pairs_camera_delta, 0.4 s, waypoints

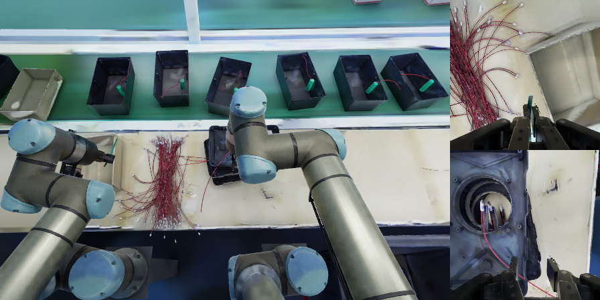R 31 31 784, -6 43 90, 3 90 -43, 39. L -394 29 805, 4 18 98, -97 -21 8, 5. Camera 929, 2 -43 -90

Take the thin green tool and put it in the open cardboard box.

R: position x=-11 y=+4 z=+5 rotation rx=+0.1 ry=+1.9 rz=-1.1 grip=+1 | L: position x=-105 y=+17 z=+33 rotation rx=+0.4 ry=-9.6 rz=-20.5 grip=-5
